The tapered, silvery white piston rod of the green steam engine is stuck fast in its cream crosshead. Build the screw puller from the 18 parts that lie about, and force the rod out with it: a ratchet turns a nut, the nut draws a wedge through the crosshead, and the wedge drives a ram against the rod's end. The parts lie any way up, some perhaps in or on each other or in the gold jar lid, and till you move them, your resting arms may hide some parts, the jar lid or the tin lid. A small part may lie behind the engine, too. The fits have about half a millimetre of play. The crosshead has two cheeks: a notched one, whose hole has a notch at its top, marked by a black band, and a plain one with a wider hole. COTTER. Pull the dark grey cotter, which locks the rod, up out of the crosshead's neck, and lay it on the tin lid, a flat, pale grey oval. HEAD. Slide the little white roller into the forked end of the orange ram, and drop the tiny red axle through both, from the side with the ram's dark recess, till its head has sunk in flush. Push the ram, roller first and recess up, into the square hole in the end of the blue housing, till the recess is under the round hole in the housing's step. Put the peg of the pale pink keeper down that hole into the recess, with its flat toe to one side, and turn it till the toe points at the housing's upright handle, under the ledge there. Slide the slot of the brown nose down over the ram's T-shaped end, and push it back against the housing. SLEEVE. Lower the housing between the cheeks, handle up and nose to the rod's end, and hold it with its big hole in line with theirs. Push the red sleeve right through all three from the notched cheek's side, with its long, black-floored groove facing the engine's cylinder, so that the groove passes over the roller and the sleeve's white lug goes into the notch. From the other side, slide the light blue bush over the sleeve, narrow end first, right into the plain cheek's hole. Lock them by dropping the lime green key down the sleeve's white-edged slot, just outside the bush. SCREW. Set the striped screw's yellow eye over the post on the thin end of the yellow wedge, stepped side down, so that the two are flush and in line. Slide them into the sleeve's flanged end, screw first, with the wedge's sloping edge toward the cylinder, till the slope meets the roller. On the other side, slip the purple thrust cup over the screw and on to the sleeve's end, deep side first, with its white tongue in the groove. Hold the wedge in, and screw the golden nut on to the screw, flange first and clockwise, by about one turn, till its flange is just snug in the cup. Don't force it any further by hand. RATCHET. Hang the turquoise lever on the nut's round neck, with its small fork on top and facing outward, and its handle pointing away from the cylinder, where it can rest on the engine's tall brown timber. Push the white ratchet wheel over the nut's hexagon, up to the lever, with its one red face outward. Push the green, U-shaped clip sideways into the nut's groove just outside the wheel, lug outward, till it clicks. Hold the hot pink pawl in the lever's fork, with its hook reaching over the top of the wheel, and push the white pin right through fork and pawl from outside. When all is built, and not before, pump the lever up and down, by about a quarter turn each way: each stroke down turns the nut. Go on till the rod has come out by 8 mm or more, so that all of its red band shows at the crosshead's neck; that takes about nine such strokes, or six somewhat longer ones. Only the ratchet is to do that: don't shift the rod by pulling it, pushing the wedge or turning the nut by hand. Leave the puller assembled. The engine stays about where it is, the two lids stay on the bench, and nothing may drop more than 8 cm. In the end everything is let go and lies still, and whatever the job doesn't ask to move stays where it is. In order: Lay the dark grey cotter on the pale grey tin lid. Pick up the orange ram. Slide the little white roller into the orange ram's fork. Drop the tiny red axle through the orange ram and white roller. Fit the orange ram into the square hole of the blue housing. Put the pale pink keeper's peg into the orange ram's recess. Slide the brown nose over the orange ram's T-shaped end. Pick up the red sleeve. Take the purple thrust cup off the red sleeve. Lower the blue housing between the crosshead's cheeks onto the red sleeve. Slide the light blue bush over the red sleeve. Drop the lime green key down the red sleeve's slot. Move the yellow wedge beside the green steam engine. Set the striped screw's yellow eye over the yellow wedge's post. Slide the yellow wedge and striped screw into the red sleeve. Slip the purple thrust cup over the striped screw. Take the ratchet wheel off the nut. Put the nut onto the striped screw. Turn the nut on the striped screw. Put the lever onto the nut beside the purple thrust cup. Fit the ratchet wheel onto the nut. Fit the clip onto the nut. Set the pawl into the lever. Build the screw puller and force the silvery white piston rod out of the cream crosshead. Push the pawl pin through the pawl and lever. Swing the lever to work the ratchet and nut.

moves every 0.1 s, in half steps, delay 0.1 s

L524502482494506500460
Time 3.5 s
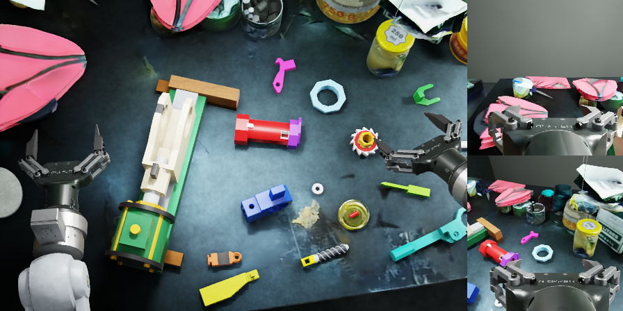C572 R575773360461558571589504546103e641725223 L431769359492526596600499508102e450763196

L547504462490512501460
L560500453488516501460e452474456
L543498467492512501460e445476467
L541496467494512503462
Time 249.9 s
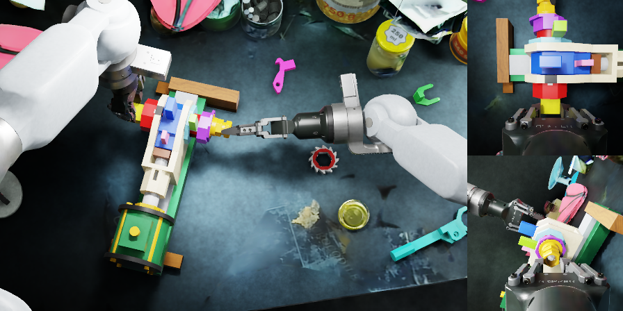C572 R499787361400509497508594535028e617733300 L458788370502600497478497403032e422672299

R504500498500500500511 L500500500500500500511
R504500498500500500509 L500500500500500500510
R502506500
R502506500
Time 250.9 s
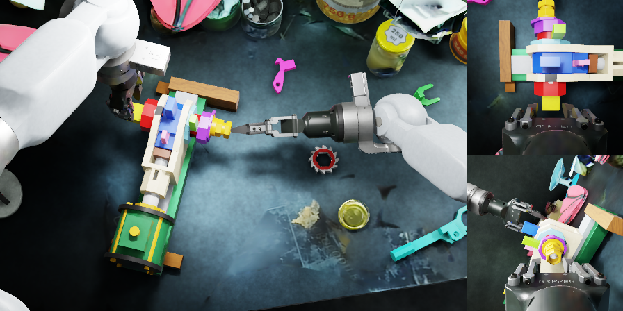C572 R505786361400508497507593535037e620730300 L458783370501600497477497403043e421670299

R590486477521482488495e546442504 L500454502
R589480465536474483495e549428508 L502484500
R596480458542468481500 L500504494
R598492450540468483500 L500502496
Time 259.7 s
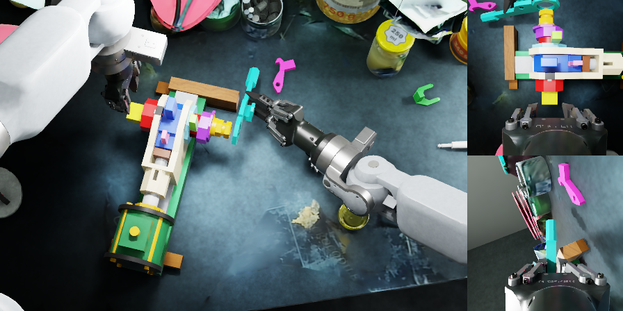C572 R510797383427519565490592461018e626738284 L458776370502600497478497403043e421664298

hold
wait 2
R494502501
R490502503
R488502505
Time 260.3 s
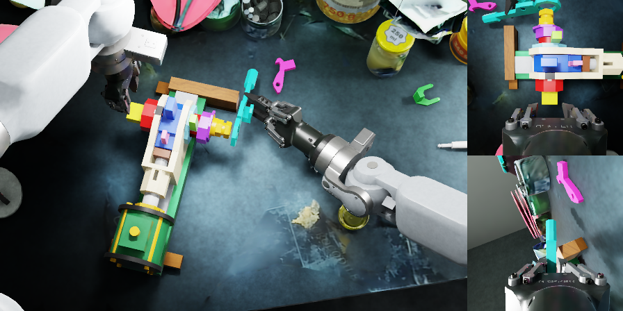C572 R509797383426519565490592461018e625738284 L458776370502600497478497403043e421664298

R489500507e484526481
R487500507e482530474
R492500505
R496500504
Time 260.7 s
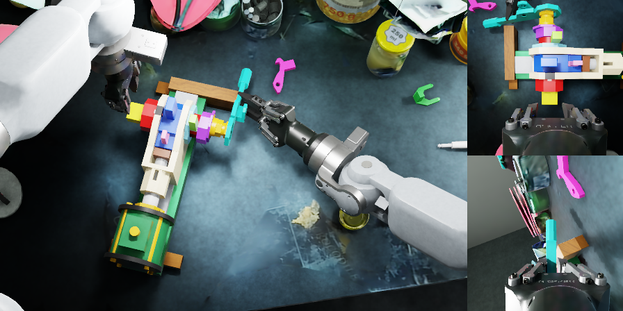C572 R506797383426520565490592461018e623742282 L458776370502600497478497403043e421664298

hold
R502500504
R502500504
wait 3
R492498503
R483498507
R486498505
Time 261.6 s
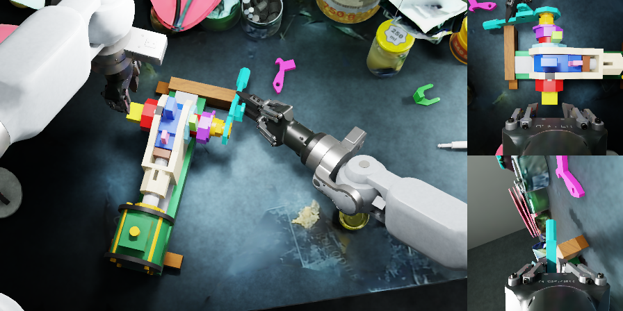C572 R505797384427520565490592461018e622743281 L458776370502600497478497403043e421664298

R488500503e483520485
R488502503e482524480
R488500501
R490500501
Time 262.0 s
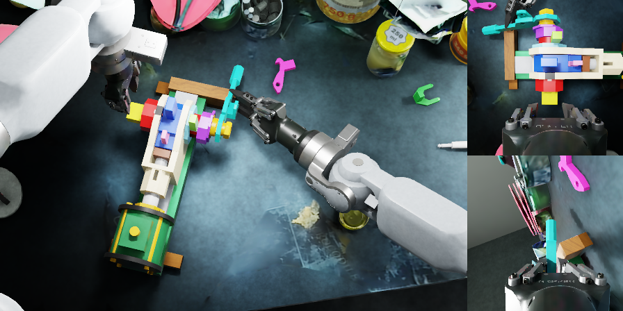C572 R502797385426519565490592462018e619746280 L458776370502600497478497403043e421664298

R490500501
R490500503
R488500503e485516489
R492500501e487514487
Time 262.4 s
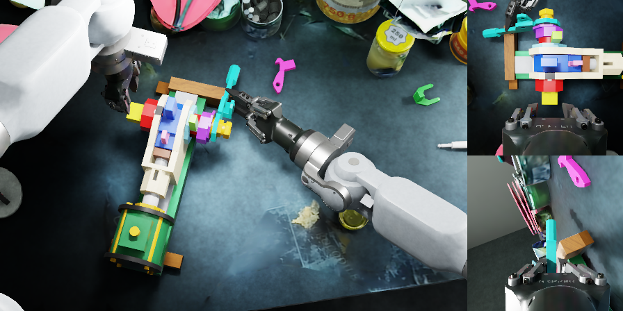C572 R500797385426520565490592461018e617747280 L458776370502600497478497403043e421664298

hold
hold
hold
R500506496492500501490
R500512494486500501490
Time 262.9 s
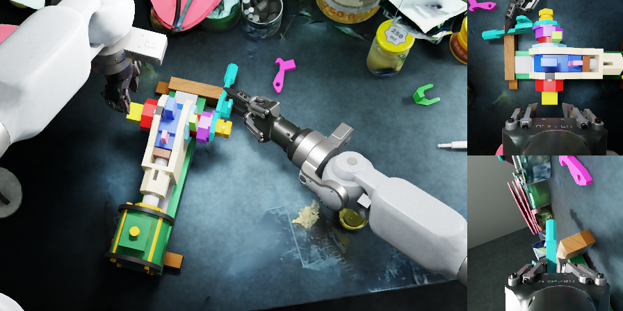C572 R499797386427520565490591460018e616749279 L458776370502600497478497403043e421664298

R500506496490500499517
R500502496498500500517e499506492
R500502498500500500514e497506492
R500504498498500500505
